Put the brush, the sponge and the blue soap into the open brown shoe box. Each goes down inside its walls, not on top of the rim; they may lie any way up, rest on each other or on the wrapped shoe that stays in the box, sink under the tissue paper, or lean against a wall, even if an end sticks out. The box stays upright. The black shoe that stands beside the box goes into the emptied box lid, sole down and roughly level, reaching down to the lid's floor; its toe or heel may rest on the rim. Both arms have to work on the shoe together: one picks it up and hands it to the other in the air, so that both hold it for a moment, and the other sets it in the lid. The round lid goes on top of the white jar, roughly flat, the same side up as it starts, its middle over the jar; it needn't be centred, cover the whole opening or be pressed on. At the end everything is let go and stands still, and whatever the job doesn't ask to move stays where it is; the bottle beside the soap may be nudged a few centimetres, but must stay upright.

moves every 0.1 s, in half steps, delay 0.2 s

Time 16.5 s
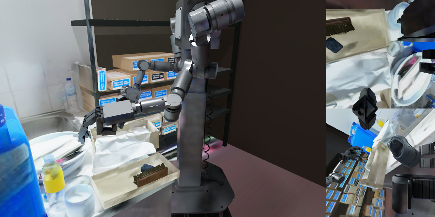C520 R436612585484500401486401502112e524562641 L443594446487590541426518435117e533542506 E500545

R500536500e502534500 L500536500e500536498
R500534500e502534500 L500536500e500536498
R500534500e502536500 L500534500e500536500
R500536500e502536500 L500536500e500536500
R500536500e502536502 L500536500e500536500
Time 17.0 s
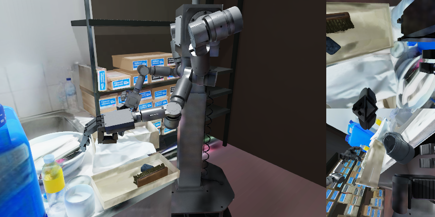C520 R436620585484500401486401502112e524571641 L443603446487590541426518435117e533550506 E500545

R500534500e502534500 L500534500e500536500
R500536500e502534500 L500536500e500536500
R500524500e502522502 L500524500e500524500
R500512500e502512500 L500512500e498512500
R500506500e502506500 L500506500e498506500
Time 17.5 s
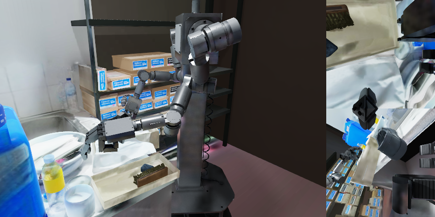C520 R436629585484500401485401502113e524579641 L443611446487590541426518435117e533559506 E500545

R500506500e502510500 L500504500e500508500
R500504500e502510500 L500504500e500510502
R500506500e502508500 L500508500e500508500
R500506500e502506500 L500506500e498506500
R500506500e502508500 L500506500e498508500
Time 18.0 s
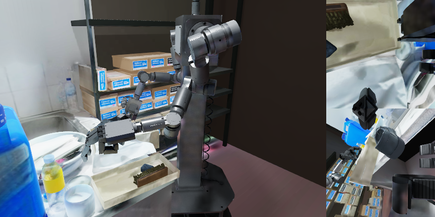C520 R436630585484500401485401502113e524581641 L443613446487591540426518435117e533560506 E500545

R500506500e502510500 L500506500e500510500
R500504500e500512500 L500504500e500512502
R500506500e502510502 L500506500e498510500
R500506500e502508500 L500506500e498508500
R500506500e502510500 L502506500e498510500
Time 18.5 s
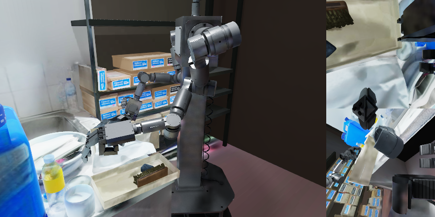C520 R436632585484500401485401502113e524582641 L443614446487590540426518435117e533562506 E500545

R500506498e502512500 L500506500e498510500
R500506500e502508500 L500508498e498510498
R500504500e502506500 L500504500e500506498
Re502506500 Le500506500
Re502506500 Le498504500
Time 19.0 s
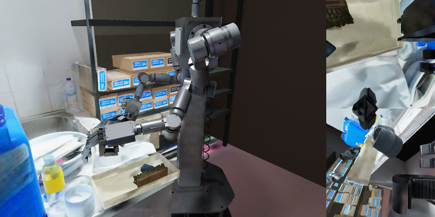C520 R436633585484500401485401502113e524583641 L443615446487590541426518435117e533563505 E500545

Re502506500 Le498504500
Re502506500 Le498504500
Re502506500 Le498504500
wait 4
L486522495
L473540490
L465550490500502498500e504538458
L459556488e503540450
L469546488
